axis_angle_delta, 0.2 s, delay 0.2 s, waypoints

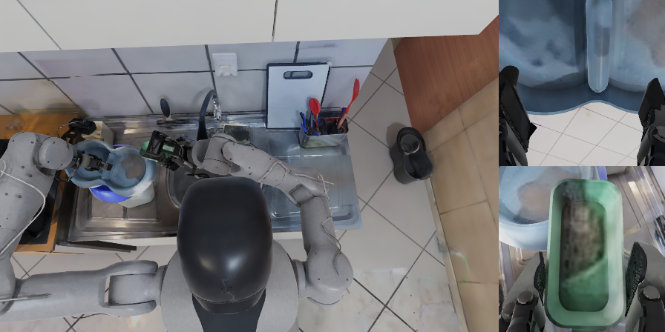R 393 217 346, 24 81 -53, 96 -27 3, 65. L 368 434 340, 19 -4 -98, -24 -97 -1, 88. Camera 43 -48 1237, 31 -1 -95, -4 -100 0

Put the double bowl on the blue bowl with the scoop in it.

right position: -0.7 2.4 0.3; rotation: 0.40 0.21 -0.89 0.7; gripper: 2.5
left position: -0.8 1.4 1.4; rotation: -0.29 -0.96 -0.04 2.4; gripper: 12.1
